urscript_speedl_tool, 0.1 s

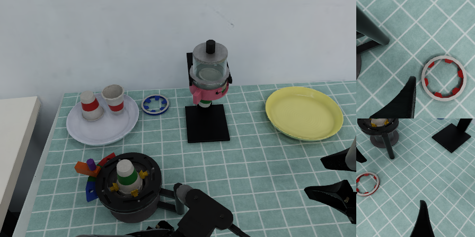R 206 414 251, -59 67 45, 61 1 79, 60. L 8 527 167, 31 90 31, 76 -4 -65, 88. Camera 586, -3 73 68, 100 4 0

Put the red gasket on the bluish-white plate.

speedl(in_tool([0.000, 0.000, 0.000, 0.00, 0.00, 0.00]), a=5) # right
rq_move(101) # right
speedl(in_tool([-0.002, -0.002, -0.004, 0.00, 0.00, 0.00]), a=5) # left
rq_move(29) # left
